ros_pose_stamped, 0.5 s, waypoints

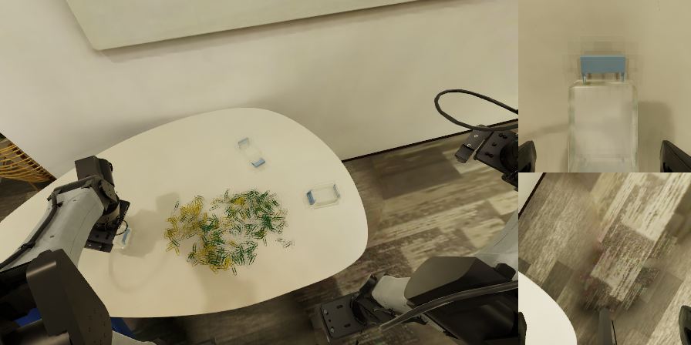R 151 -466 294, 23 -37 -90, -84 -54 0, 98. L 337 339 69, 13 40 -91, 93 -36 -2, 79. Camera 12 27 701, 52 -14 -84, -27 -96 0
right_pose: {position: {x: 0.1511, y: -0.4662, z: 0.2939}, orientation: {x: 0.855, y: -0.467, z: 0.196, w: 0.107}}
right_gripper: {position: 0.0980}
left_pose: {position: {x: 0.3367, y: 0.3394, z: 0.0688}, orientation: {x: -0.806, y: -0.552, z: -0.171, w: 0.128}}
left_gripper: {position: 0.0793}

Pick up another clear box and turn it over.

right_pose: {position: {x: 0.1511, y: -0.4662, z: 0.2939}, orientation: {x: 0.856, y: -0.468, z: 0.195, w: 0.107}}
right_gripper: {position: 0.0982}
left_pose: {position: {x: 0.3395, y: 0.3481, z: 0.0404}, orientation: {x: -0.808, y: -0.549, z: -0.172, w: 0.126}}
left_gripper: {position: 0.0781}
